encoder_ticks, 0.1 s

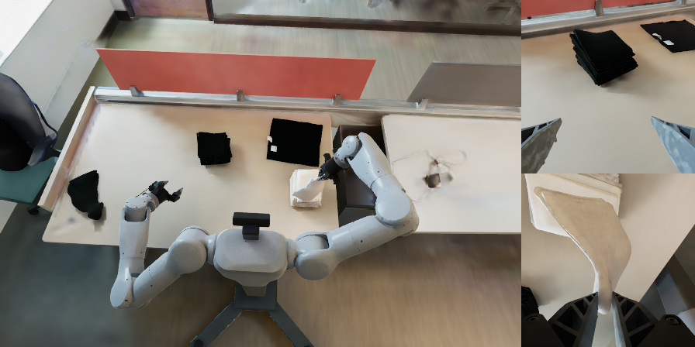R joints 59 -35 -72 -93 -126 9 -75, 371 -267 324, -12 41 -90, -96 -27 0, 9. L joints 139 -44 -134 -111 -38 27 -38, 351 405 203, 76 -30 -58, -37 -93 0, 82. Camera -196 -40 1414, 47 3 -88, 6 -100 0
2717,1651,1232,985,612,2147,1194,9,3624,1544,523,780,1611,2361,1611,82

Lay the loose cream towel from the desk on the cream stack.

2739,1657,1191,972,603,2164,1209,0,3624,1544,523,780,1611,2361,1611,83
